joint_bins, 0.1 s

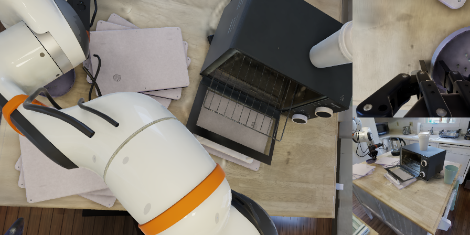R joints 12 59 21 -68 -22 123 -53, 679 335 15, 0 -1 -100, -100 0 0, 22. Camera 454 202 735, 7 -26 -96, -3 -97 26

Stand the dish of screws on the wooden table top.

127 124 129 127 129 125 128 67
